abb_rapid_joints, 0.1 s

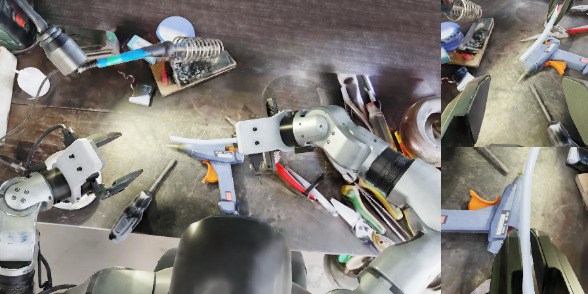R joints -91 -56 81 -6 48 10 45, 256 18 76, -10 71 -70, 95 27 15, 9. L joints 20 56 56 -42 -51 49 -60, 195 189 135, 55 -68 -48, -78 -63 1, 62. Camera 104 27 885, 16 2 -99, 14 -99 0
T_ROB_R: MoveAbsJ [-91.1,-55.8,80.8,-6.1,48.0,10.1,44.9], vmax, fine, tool0;
T_ROB_R: g_MoveTo 8.7;
T_ROB_L: MoveAbsJ [19.6,56.1,56.3,-42.0,-51.2,49.3,-60.0], vmax, fine, tool0;
T_ROB_L: g_MoveTo 62.0;

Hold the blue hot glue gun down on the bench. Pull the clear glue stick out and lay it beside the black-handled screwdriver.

T_ROB_R: MoveAbsJ [-93.1,-38.3,77.3,-5.0,45.1,23.4,33.1], vmax, fine, tool0;
T_ROB_R: g_MoveTo 0.0;
T_ROB_L: MoveAbsJ [30.5,54.2,78.2,-35.5,-50.8,53.6,-70.2], vmax, fine, tool0;
T_ROB_L: g_MoveTo 69.7;
